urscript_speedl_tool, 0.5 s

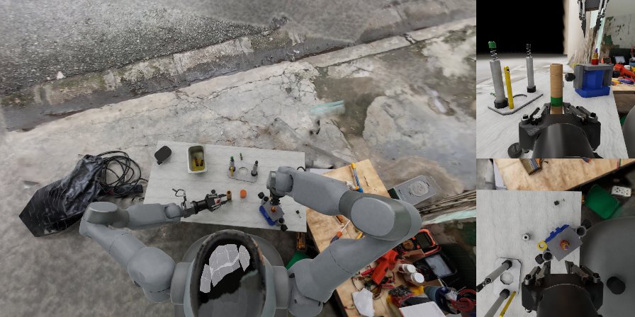R 168 1112 267, -3 100 0, -7 0 -100, 31. L -33 1268 316, 92 21 33, 34 -1 -94, 25. Camera 1553, 1 92 39, 100 -1 0

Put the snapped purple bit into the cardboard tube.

speedl(in_tool([0.028, 0.028, 0.000, 0.00, 0.03, 0.01]), a=5) # right
rq_move(177) # right
speedl(in_tool([0.000, 0.000, 0.000, 0.00, 0.00, 0.00]), a=5) # left
rq_move(255) # left
